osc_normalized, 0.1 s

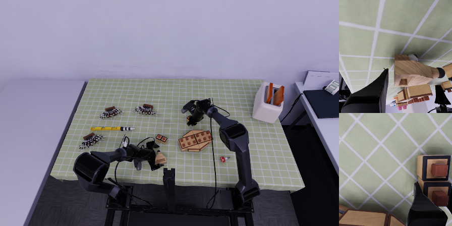R 430 -93 20, 14 12 -98, 69 -72 1, 31. L 197 112 31, 27 -52 -81, 95 27 14, 99. Camera -195 18 1016, 57 4 -82, 3 -100 -2

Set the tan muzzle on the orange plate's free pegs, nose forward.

[0.001, 0.001, -0.004, -0.003, 0.007, 0.001, 1.00, -0.002, 0.000, 0.002, 0.000, 0.000, 0.000, -0.99]
